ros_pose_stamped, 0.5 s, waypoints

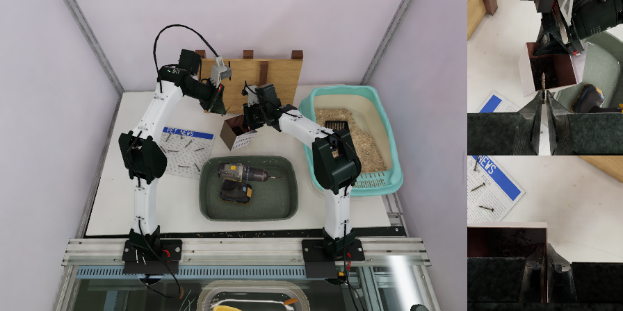R 458 -18 122, 51 56 -65, 55 -80 -26, 3. L 440 58 232, 17 -76 -63, -85 -43 29, 5. Camera -177 -3 949, 51 3 -86, 0 -100 -3
right_pose: {position: {x: 0.4583, y: -0.0181, z: 0.1225}, orientation: {x: -0.881, y: -0.219, z: -0.349, w: 0.232}}
right_gripper: {position: 0.0026}
left_pose: {position: {x: 0.4397, y: 0.0583, z: 0.2318}, orientation: {x: 0.800, y: -0.419, z: 0.277, w: 0.329}}
left_gripper: {position: 0.0049}

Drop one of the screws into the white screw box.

right_pose: {position: {x: 0.4582, y: -0.0181, z: 0.1224}, orientation: {x: -0.881, y: -0.219, z: -0.349, w: 0.232}}
right_gripper: {position: 0.0000}
left_pose: {position: {x: 0.4371, y: 0.0453, z: 0.2381}, orientation: {x: 0.769, y: -0.445, z: 0.291, w: 0.354}}
left_gripper: {position: 0.0000}
